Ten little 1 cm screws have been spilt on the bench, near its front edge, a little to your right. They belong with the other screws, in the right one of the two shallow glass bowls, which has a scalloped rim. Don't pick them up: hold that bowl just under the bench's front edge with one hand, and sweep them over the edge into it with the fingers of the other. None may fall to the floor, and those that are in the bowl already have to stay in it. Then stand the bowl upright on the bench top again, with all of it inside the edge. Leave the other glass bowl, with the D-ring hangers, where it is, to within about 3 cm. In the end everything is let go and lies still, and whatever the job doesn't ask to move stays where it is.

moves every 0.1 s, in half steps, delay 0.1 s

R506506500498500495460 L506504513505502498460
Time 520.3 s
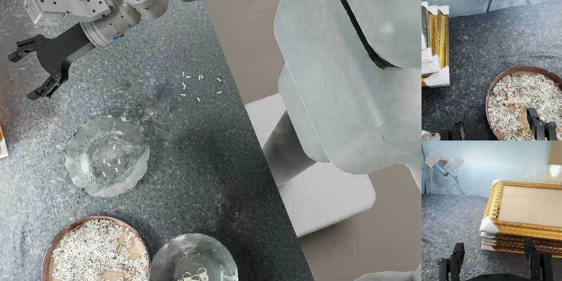C578 R418680318415525454452497588073e549672378 L461687215421560486482499598073e587674229

R515510499495502490460 L512510524510502495460
R534522500487504478462 L527520553525506490460
R551536502480506467481 L539530577536508484460e510506525
R565544503478508457493e544488491 L550536596544510480471e522492493
R571548503475510454500e544486491 L556540602546510479489
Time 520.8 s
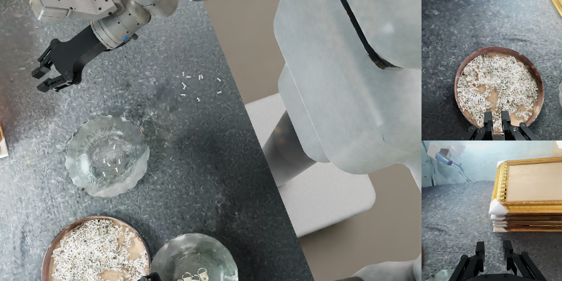C578 R426685317419536454457516589023e555672375 L467692229427568505487478597006e588675232

R574550502477508453500 L560546602545512476500
R576552503475508452500 L561546606548512475500e529488492
R573548504475510454500 L561548604548512475500e529490496
R573552506475510452500e533488476 L561550606548512475500
R567550504473510452500e521492478 L562550609550512476500
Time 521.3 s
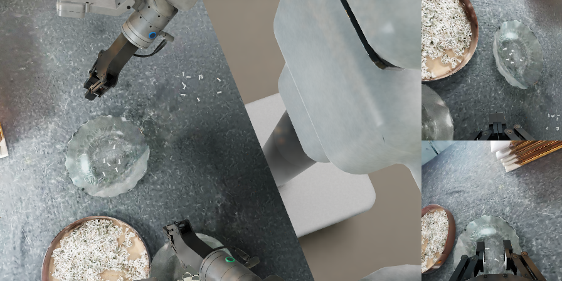C578 R445698317436556447478552582023e565669367 L482702258444570545488440579000e595673231

R564554507476508450500 L560546612552512475500e521488491
R547560505476510450500 L556544600545512476500e515490489
R526556504475512454500e475514497 L552544584536510479500
R510552502477508459500 L536528563527506485500
R504558508482506461500 L523516541519504490500e499492474
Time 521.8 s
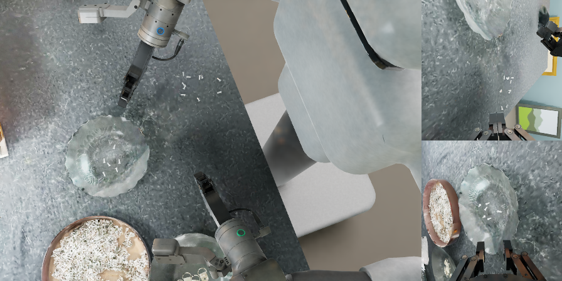C578 R459712316459566436513573567023e565670361 L496712283462554575481416551000e598672232

R496540505488504476500e465512532 L509508516508502496500e498484454
R493522502492502486500e477506538 L504508500
R497512501498500493500
Le497494484
R497496497 Le497494484
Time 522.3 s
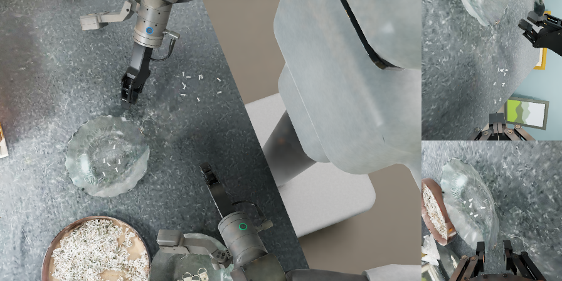C578 R459719317469567432528575561023e559672367 L498713287464551578479414547000e598670228

R496496499
R496496499
R496498499
R496498499
hold
hold
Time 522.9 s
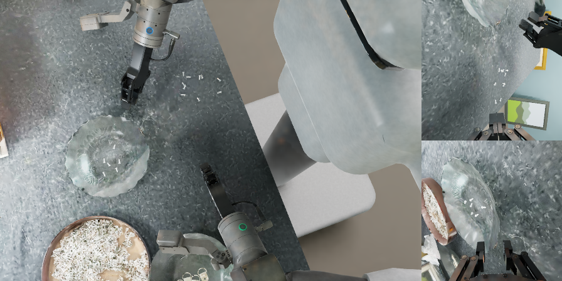C578 R459719317469566432528575560023e558672367 L498713287464551578479414547000e598670226

hold
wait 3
R496510492
R493522485
R490530475e484500532
R489532468e477500543
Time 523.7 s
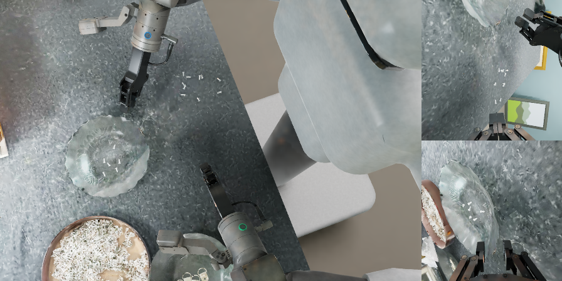C578 R457722315468566432527575560023e557672368 L498713287464551578479414547000e598670226

R493534472
R492528471
R490522475e475500527
R491518478e474498540
R500512489500498500478
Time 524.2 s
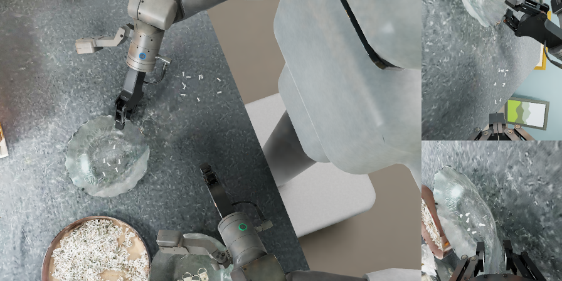C578 R454729308468566432528575560023e552673374 L498713287464551578479414547000e598670226

R502504494500500500478
R500500500500500500489
hold
hold
hold
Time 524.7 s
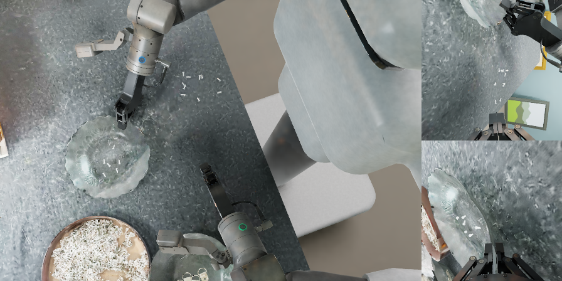C578 R454730308469566432527575561004e550673377 L498713287464551578479414547000e598670226

R501482498
R501464498
R499452497e497494525
R501452498e496492533
R506476502
R505492498
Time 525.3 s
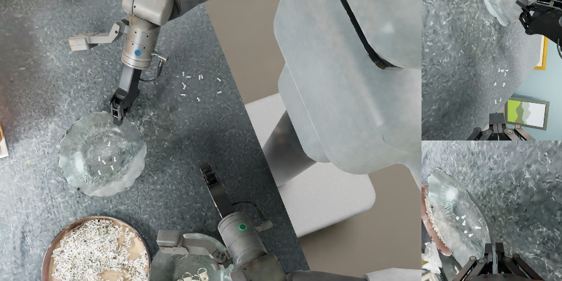C578 R453722308469566432527575561004e549672380 L498713287464551578479414547000e598670226

R506502500
R504500500
R503500499
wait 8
R512498507
R525498514
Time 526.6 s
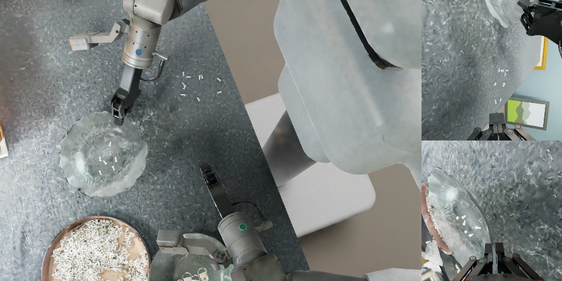C578 R454721308469566432527575560004e551671381 L498713287464551578479414547000e598669226

R551502534 Le494484464
R573504551 Le493480450
R592506562e580438556 L504504500
R599506565e583424557
R605508567 Le492486469
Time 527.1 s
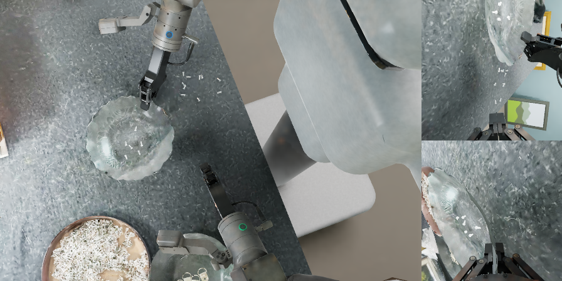C578 R470720317468565431526576559004e565661389 L498713287464551578479414547000e597667220

R605508567 Le489482462
R605506567 L503504497
R605506567
R605506567
R604506569 Le491488478
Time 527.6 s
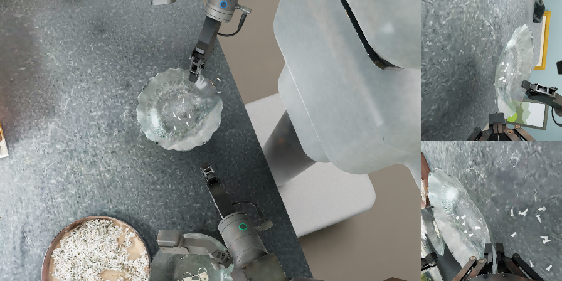C578 R495720333468565431526576560004e583638398 L498713287464551578479414547000e596664215

R605506567 Le491486473
R607508568
R607508568e530422488 L497502514500502500500
R606508570e528434476 L492504522502504501500
R602506570 L483512551502508501500
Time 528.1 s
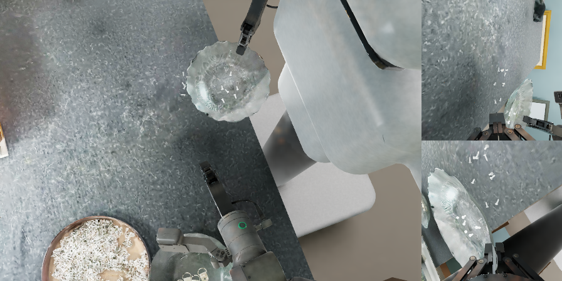C578 R520720348468565431525576560004e591616399 L498713288465551579480414547000e593664213

R604506571 L476518574500512500500e443534526
R605514567e531482452 L471518594500514500500e429538535
R597522566 L465522598500516500500
R567548549 L467522605502516501500
R545570534 L468522603500516500500
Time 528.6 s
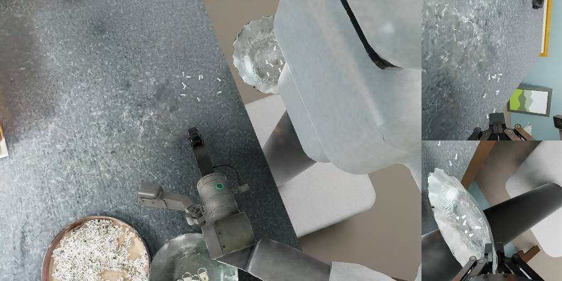C578 R545724364469566432527575560004e596610392 L491719309474551582485414549000e579672222

R514582509 L468522603501518498500
R499588502 L466522603500518500500
R487588495 L466522603500516500500
R481586493 L469522604500516500500e405494554
R460558481 L469522599500516500500e404484550
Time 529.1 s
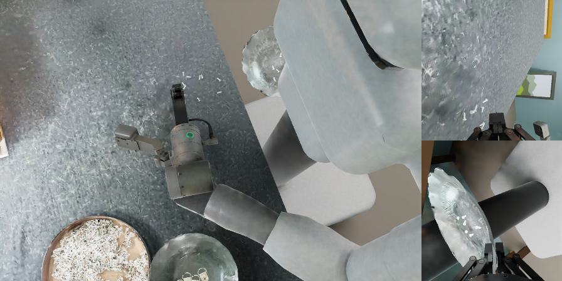C578 R549744367469567432528574561004e593624393 L483725335486551585492414550000e558677238

R443532474 L470524591498516499500
R432510470 L479522567498510499500
R430502470 L489520545500508500500
R428500469 L500526522e467486507
R430500470 L505524510e478490496
